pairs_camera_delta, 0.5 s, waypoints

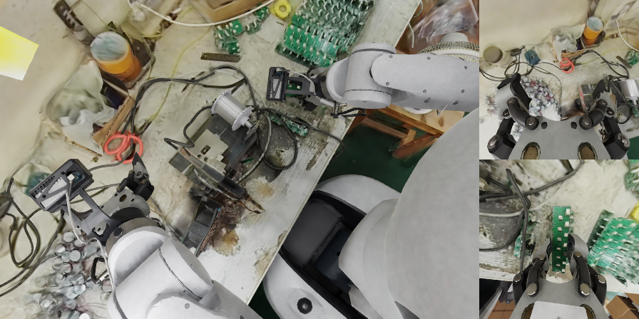R 136 -163 819, -37 -8 93, 12 -99 -4, 29. L -222 38 568, -54 -46 70, 73 -67 13, 121. Camera 812, 0 -20 -98

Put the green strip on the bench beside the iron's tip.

R: position x=+13 y=-2 z=-25 rotation rx=-6.9 ry=-1.2 rz=+1.5 grip=-3
